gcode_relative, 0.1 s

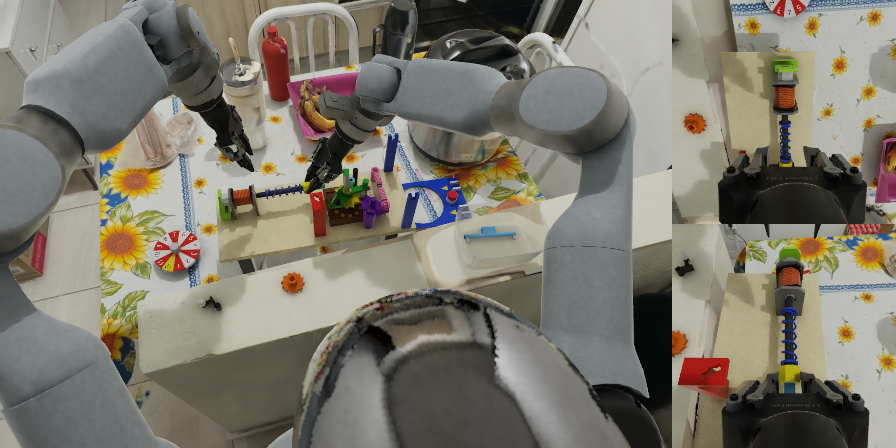R 594 -37 225, 2 51 -86, 100 -4 0, 25. L 599 73 339, -2 -26 -97, 100 -8 0, 41. Camera 4 48 1019, 51 -13 -85, -25 -97 0

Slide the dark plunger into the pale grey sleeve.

T1 G91 G1 X0.0 Y1.9 Z0.0 A0.0 B0.0 C0.0 S0.0
T2 G91 G1 X0.0 Y0.0 Z0.0 A0.0 B0.0 C0.0 S42.1
